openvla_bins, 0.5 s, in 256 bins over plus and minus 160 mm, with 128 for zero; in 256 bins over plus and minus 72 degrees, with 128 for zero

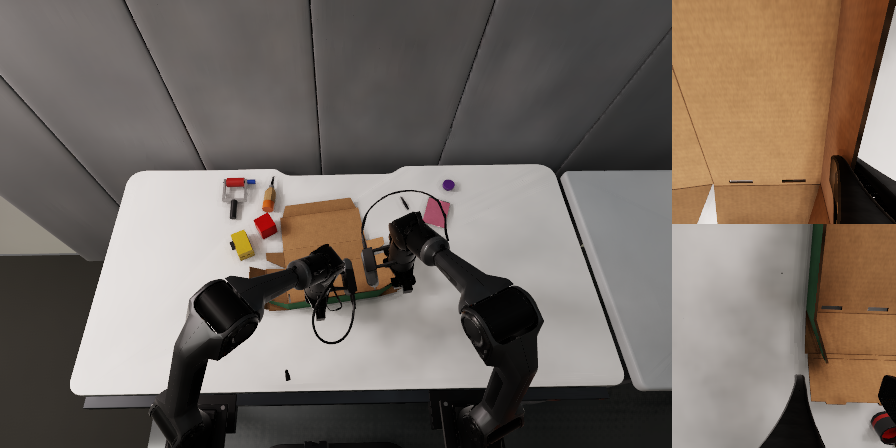R 145 122 982, -1 49 87, -16 -86 49, 56. L -56 190 1009, -16 50 85, 16 86 -48, 2. Camera 1025, 1 -49 -87

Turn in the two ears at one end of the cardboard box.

121 136 174 129 128 129 142 128 128 128 128 128 128 2
